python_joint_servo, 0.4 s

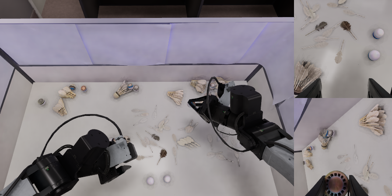R joints 18 89 60 -10 -22 58, 397 -175 171, 57 58 -59, -21 -59 -78, 25. L joints -48 84 60 -31 15 14, 221 58 143, 18 -59 -79, -92 -38 7, 51. Camera 142 -10 763, 43 -1 -90, -1 -100 0
right.servo_j([0.313, 1.558, 1.045, -0.172, -0.379, 1.009])
right.gripper.move(0.025)
left.servo_j([-0.843, 1.470, 1.052, -0.535, 0.260, 0.239])
left.gripper.move(0.051)

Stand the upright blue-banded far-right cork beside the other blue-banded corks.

right.servo_j([0.467, 1.480, 0.866, 0.201, -0.405, 1.299])
right.gripper.move(0.019)
left.servo_j([-0.712, 1.383, 0.908, -0.185, 0.472, 0.256])
